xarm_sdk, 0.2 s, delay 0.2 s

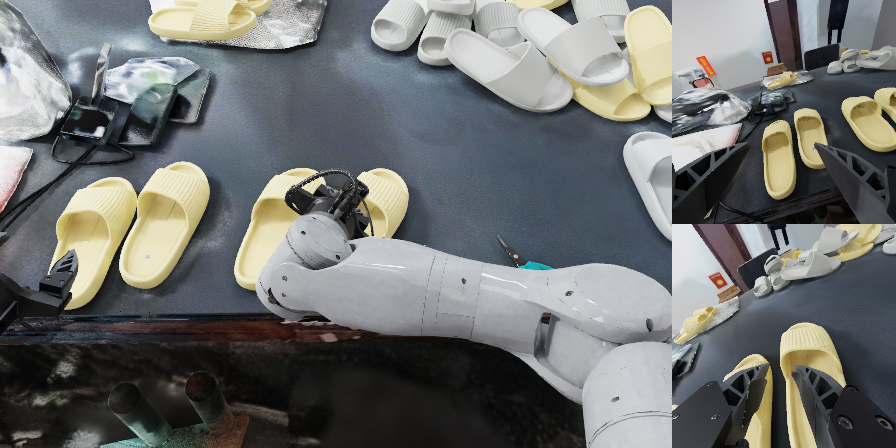R 587 -198 99, 72 -44 -53, -67 -63 -39, 33. L 560 215 197, 86 -32 -40, -43 -87 -24, 78. Camera 87 -29 756, 57 -18 -80, -30 -95 0
right.set_servo_cartesian([587.1, -198.0, 98.9, -144.0, -48.6, -75.7])
right.set_gripper_position(354)
left.set_servo_cartesian([560.2, 214.6, 197.1, -149.7, -62.0, -53.9])
left.set_gripper_position(836)

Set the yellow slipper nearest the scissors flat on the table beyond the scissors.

right.set_servo_cartesian([596.5, -200.4, 94.8, -143.4, -48.6, -75.7])
right.set_gripper_position(368)
left.set_servo_cartesian([560.1, 214.3, 197.2, -149.6, -62.0, -54.0])
left.set_gripper_position(850)
